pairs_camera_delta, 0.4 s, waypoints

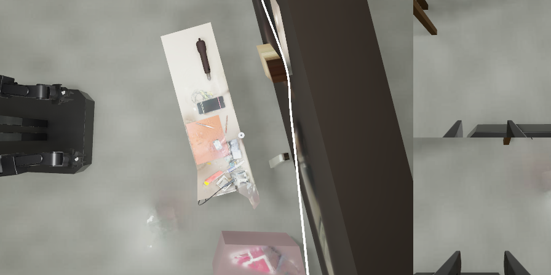R -656 112 1829, 56 4 83, -4 100 -2, 31. L -715 -218 1816, 55 2 83, -5 100 1, 31. Base. Camera 2005, 3 0 -100

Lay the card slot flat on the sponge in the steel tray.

R: position x=-2 y=-9 z=-1 rotation rx=+0.7 ry=-0.2 rz=+0.1 grip=+1 | L: position x=-3 y=+5 z=-1 rotation rx=-0.5 ry=+0.0 rz=-0.2 grip=+1
